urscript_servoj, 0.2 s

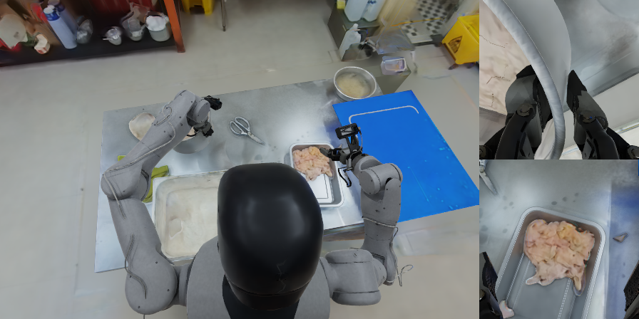R joints -78 -51 112 -126 -37 -4 78, 455 -344 250, 79 22 -57, 27 -96 0, 121. L joints -8 -64 -6 -65 5 3 -84, 559 157 197, 16 -6 -99, -57 -82 -4, 9. Camera 11 32 1120, 42 -1 -91, -4 -100 -1
servoj([-1.3579, -0.8911, 1.9535, -2.2017, -0.6484, -0.0638, 1.3700]) # right
rq_move(0) # right
servoj([-0.1358, -1.1140, -0.0993, -1.1273, 0.0808, 0.0437, -1.4616]) # left
rq_move(236) # left

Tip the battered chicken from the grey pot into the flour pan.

servoj([-0.1846, -1.1125, -0.0482, -1.1291, 0.0339, 0.0455, -1.4375]) # left
rq_move(255) # left
